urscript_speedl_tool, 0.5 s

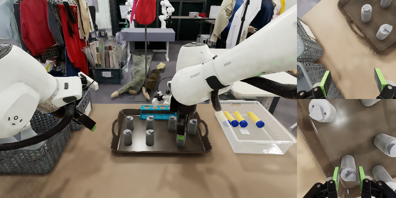R 133 470 535, -1 100 0, 33 0 95, 42. L -225 390 496, 21 85 48, 84 9 -53, 85. Camera 532, 0 51 86, 100 0 0

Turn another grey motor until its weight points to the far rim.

speedl(in_tool([0.036, -0.010, -0.070, 0.00, -0.01, 0.74]), a=5) # right
rq_move(93) # right
speedl(in_tool([0.000, 0.000, 0.000, 0.00, 0.00, 0.00]), a=5) # left
rq_move(0) # left
